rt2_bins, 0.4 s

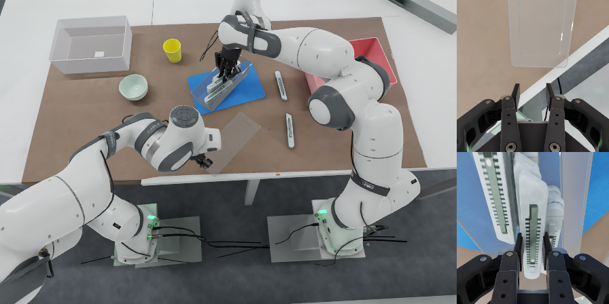R 558 34 72, -23 28 -93, -78 -63 1, 23. L 184 136 91, 1 3 -100, -68 -74 -3, 41. Camera -156 20 1026, 37 0 -93, -4 -100 -2

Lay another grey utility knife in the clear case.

0 128 129 127 128 128 128 252 128 128 128 127 128 128 135
